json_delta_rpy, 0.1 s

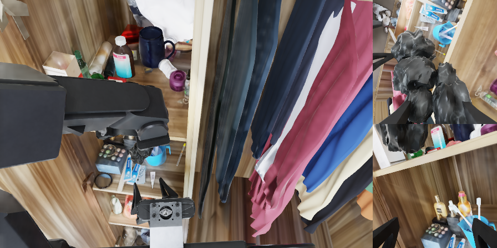R 274 55 321, 94 30 16, 33 -90 -27, 72. L 314 41 494, 42 8 -90, 88 22 43, 41. Camera -85 -9 977, 66 -6 -75, -5 -100 3

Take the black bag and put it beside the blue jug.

{"right": {"position": {"x": -5.4, "y": -2.6, "z": 17.8}, "rotation": {"roll": 2.2, "pitch": -3.4, "yaw": 0.4}, "grip": 0.73}, "left": {"grip": 0.00}}
